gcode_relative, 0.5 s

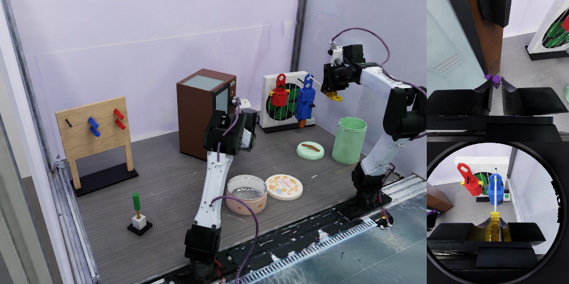R 356 -410 275, 88 -17 -45, -19 -98 0, 19. L 479 -86 110, 93 -31 -20, -32 -95 1, 16. Camera -624 606 853, 75 -40 -52, -47 -88 0

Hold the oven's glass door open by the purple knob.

T1 G91 G1 X0.0 Y0.0 Z0.0 A0.0 B0.0 C0.0 S0.0
T2 G91 G1 X1.4 Y1.5 Z0.3 A0.2 B-0.1 C0.4 S0.2
